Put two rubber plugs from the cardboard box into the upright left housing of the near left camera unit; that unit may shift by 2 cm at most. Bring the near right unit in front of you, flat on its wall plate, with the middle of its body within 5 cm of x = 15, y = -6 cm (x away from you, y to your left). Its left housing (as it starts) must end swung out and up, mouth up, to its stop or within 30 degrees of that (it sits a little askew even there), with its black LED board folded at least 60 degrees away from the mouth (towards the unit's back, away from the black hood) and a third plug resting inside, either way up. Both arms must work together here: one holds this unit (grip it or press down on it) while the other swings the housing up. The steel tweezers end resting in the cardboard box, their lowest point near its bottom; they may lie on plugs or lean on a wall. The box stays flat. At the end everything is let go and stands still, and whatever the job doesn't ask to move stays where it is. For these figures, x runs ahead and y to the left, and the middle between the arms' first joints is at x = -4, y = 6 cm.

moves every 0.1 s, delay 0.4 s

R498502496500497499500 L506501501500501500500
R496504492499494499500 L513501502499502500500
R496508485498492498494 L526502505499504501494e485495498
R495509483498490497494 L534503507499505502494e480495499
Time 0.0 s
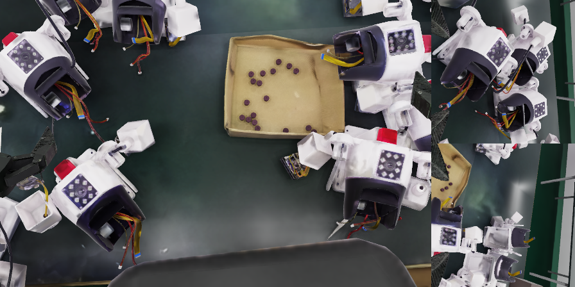C580 R584655312474558577595500532095e579646193 L414694300517561578598498480095e434642172

R496509484497491498495e518487481 L532505503498506501494
R497509484497491497494e521485481 L533504504498506500492
R498509482498490496500 L534503506498506501494
R496509483498491497500 L533501507499505501500e487500508
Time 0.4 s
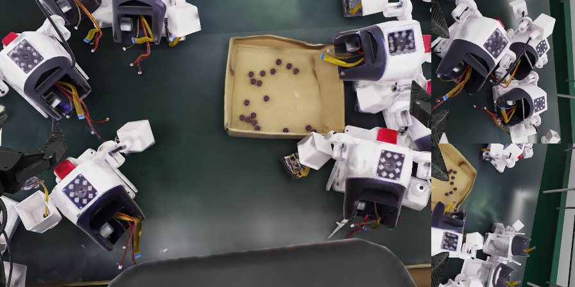C580 R581657309468559574591498541093e581644189 L421695302518561577597499478093e432641172

R496510483498491498495 L533501507499505501494e485500510
R494509482498489497500e518483485 L535503506498506502500
R497509485497492497500e518484487 L531502506499505501500
R498509484497491497494 L531501507499505500494
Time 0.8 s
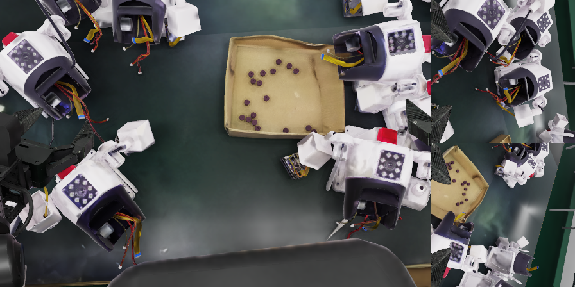C580 R579659302460562568585496553087e587639183 L434697303523564573596499471085e428641174

R494509482498489497495 L533503507498505501495
R496509484498491497500 L529502507499505501500e494504515
R496509483497491498494 L530502506499505501494e494504516
R495509481497489497500 L532506506498506502500
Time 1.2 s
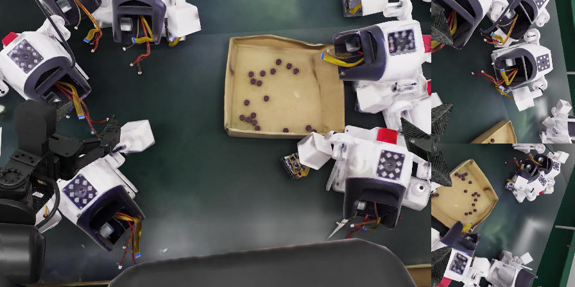C580 R576662296454565560577495564083e592634177 L446698305527566570593500465080e425642178

R496508484498491497500e513486493 L530504506499505501500
R495509482498489497494e514485493 L529504506499505501494
R493511478497487497495 L532507506498505501495
R494510480497489497500 L530506506499504500500
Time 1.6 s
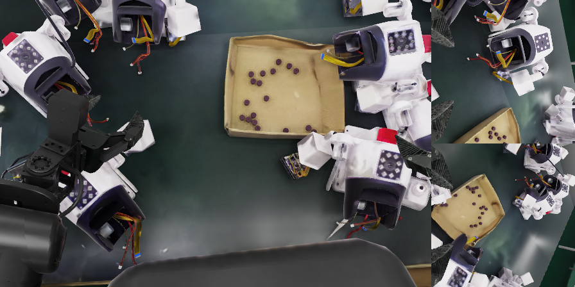C580 R574665290448568551566495575077e596629174 L458699307530568567591500459074e424644184

R494509482498489497493 L530506506499505501493
R494509481498488497494 L533509506498505501494e503505523
R494511480497488497500 L538508508498506501500
R497507487498493498500 L523505505499504501500
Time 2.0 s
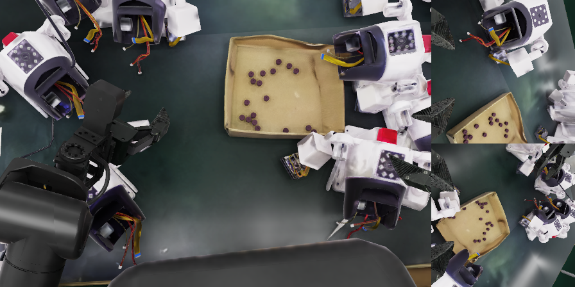C580 R571668283443571541553494584071e600624172 L470702309534570563588501452069e426647191

R497507487498493498495 L523506505499504501494
R495509484498490497495 L529511506498505501495
R494510481498488496500 L537511507498506501500
R496507487499492497500 L523506505499503501500
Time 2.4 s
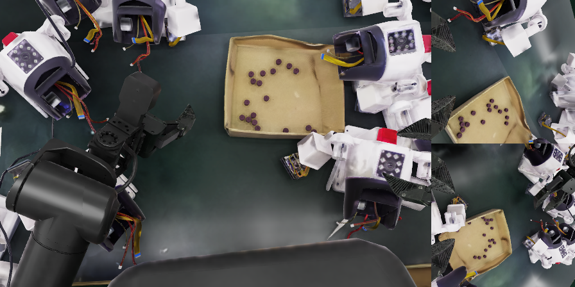C580 R568671276440574530539495592066e604620171 L482705311537572559585501447063e428649199

R496508485498491497495 L523507505499504501495
R494511481498488495495 L528511506499505501495e506501523
R494511482499489495500 L530510505499505501500e505500524
R493512480499488495494 L529509506499505501494
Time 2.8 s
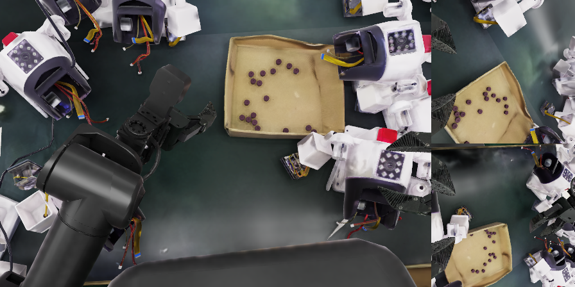C580 R566674270440577521527495596061e607617171 L493708313539574555581500441059e432651206

R493514477499485493495 L533511507498505501495
R494511482499489495500 L526508505499504501500
R494512482500489493494 L526507506499504501495
R494516480502486490495 L530511506499505501500e511496526
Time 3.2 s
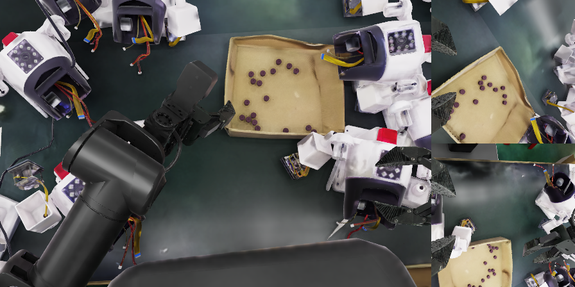C580 R564678264442581511512495599057e610614171 L503713314541575551577500437054e435651214

R493510485501490494500 L523506505499504500500e504496522
R495510487501492495500 L519506506499504502495
R498514488503491492500 L525509507499504502500
R496515486503491491500 L527508504499504501495
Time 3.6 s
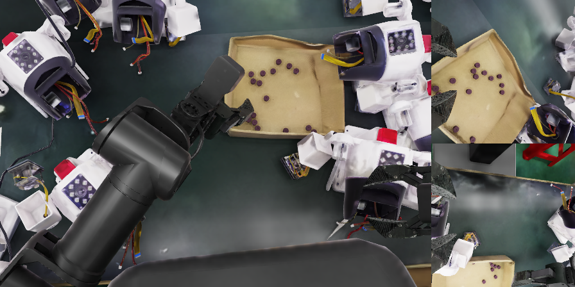C580 R562684257451587502495494600051e614610173 L514717316543577547574500432049e440651221

R496514488503492491500 L519506504499503501500e506494519
R497513489503492492494 L509503503e498495515
R497512490503493492495 L501500504
R497512492503494492494 L498501502
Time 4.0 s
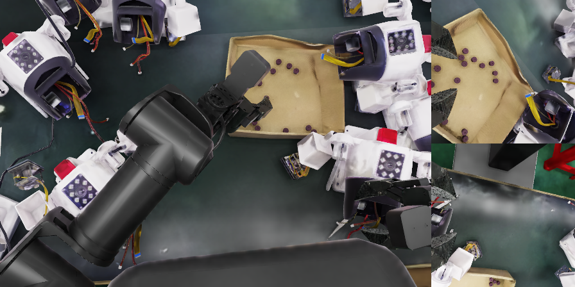C580 R561689252461592499481493598049e617607174 L524720318545578543570499428044e445649229

R496512492504493493500
R497511494504493494500 Le492497506
R497511493503494493500 Le490497508
R498512495503495493500e494509499 L497500502
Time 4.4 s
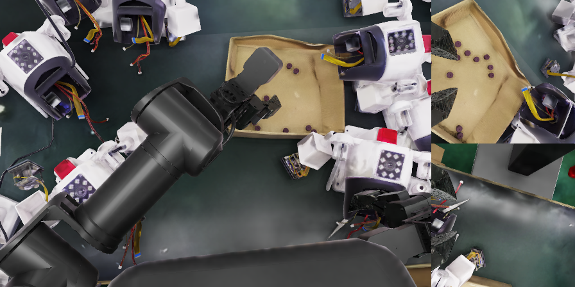C580 R561695248473596501471491595044e618606176 L528721319545579542568499427042e446648234

R497512495503495494500e493510498
R498513495503495493500
R498513495503494493500
R497513496503495494495 Le491496507
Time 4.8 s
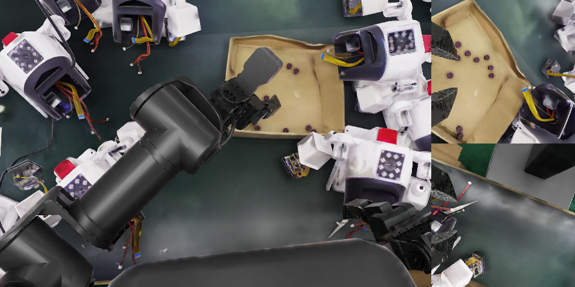C580 R561699246484599504461490592042e618607177 L527721319545579542568500427042e444647235

R498513496503495493495 Le490496508
R498514496503494493495 L497501502
R498514496503494493500
R499515497503494492500
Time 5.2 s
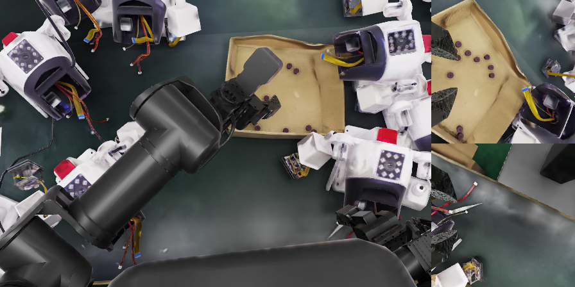C580 R561704245494599509453490588042e616611176 L528721318545579541568499427042e444647236

R498515496503494492500
R498515497504494492500 Le492496507
R498516497504494492500 Le492496508
R497517497503494492495 L498500502
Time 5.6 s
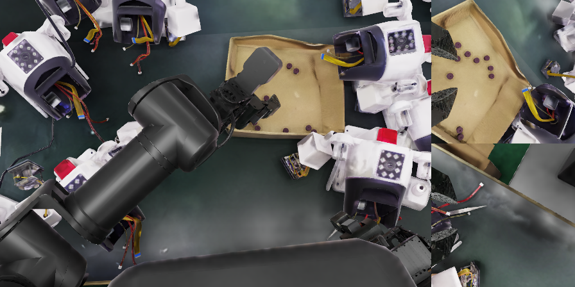C580 R561710243504599514444491583037e612615175 L527721319545579542568500427042e442646238

R497516498503494493495
R498510498502496495500
R499509498502497496500
R499509499502497496500
